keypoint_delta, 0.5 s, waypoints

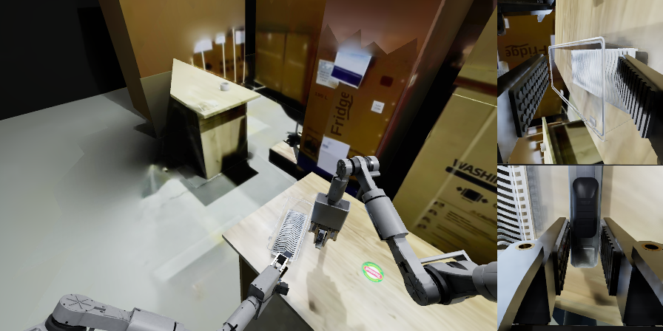R 248 717 463, 0 100 -1, 91 0 -42, 20. L 122 724 388, 55 38 75, -20 93 -32, 48. Base. Camera 838, 0 64 77, 100 0 0

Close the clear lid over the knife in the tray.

R500500500518500491482500508 L495526513512491497500506497
